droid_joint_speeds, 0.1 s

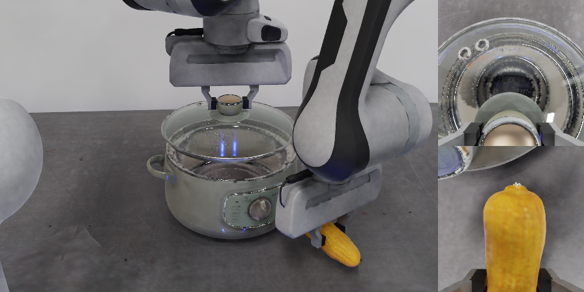R joints 23 4 13 -174 9 169 42, 207 -157 54, -15 -5 -99, 50 -86 -3, 36. L joints -13 -1 -28 -139 0 138 4, 367 -10 218, 0 0 -100, 0 -100 0, 46. Camera -318 59 506, 88 -7 -48, -7 -100 0

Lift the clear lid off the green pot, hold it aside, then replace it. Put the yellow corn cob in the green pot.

[-0.27, -0.76, 0.40, -0.01, 0.33, -0.82, -0.19, 0.63, 0.09, -0.31, 0.15, -0.27, -0.19, 0.00, 0.39, 0.50]
